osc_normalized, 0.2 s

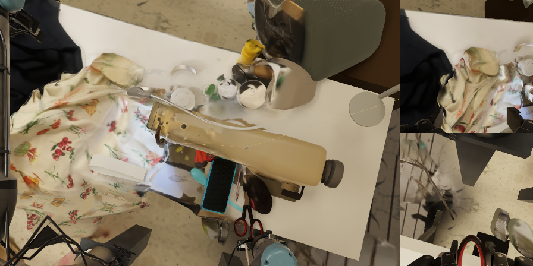R 226 -197 24, 0 0 -100, -26 97 0, 40. L 562 526 300, -9 -30 -95, 0 -95 30, 88. Camera 337 17 1088, 15 4 -99, 29 -96 0

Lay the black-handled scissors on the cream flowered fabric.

[-0.053, 0.054, 0.130, 0.016, -0.020, 0.210, 0.99, 0.000, 0.000, 0.000, 0.000, 0.000, 0.000, -1.00]
